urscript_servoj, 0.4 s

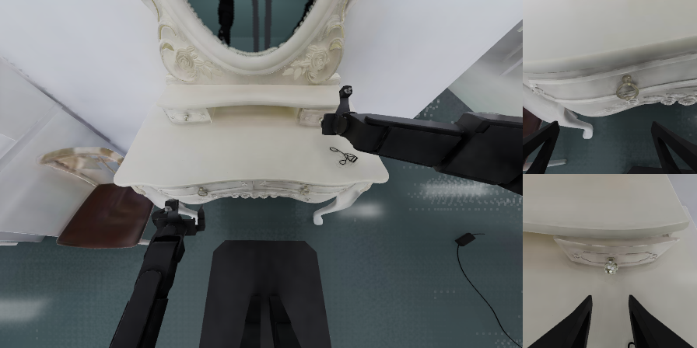R joints -62 44 88 -102 -84 -57 19, 653 -225 83, 76 2 -64, 3 -100 1, 39. L joints -35 -8 6 116 1 3 -23, 363 285 -40, 84 13 -52, 5 -99 -16, 99. Torso joints 100. Base. Camera 216 23 466, 49 0 -87, 1 -100 0
servoj([-1.0877, 0.7637, 1.5326, -1.7801, -1.4744, -0.9909, 0.3254]) # right
rq_move(155) # right
servoj([-0.6136, -0.1480, 0.1011, 2.0225, 0.0239, 0.0455, -0.4101]) # left
rq_move(3) # left
set_torso([0.100])
set_base([0.000, 0.000, 0.0000])

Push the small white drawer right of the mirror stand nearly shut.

servoj([-1.0877, 0.7354, 1.5272, -1.7076, -1.4792, -0.9373, 0.3223]) # right
rq_move(152) # right
set_base([0.000, 0.000, -0.0001])
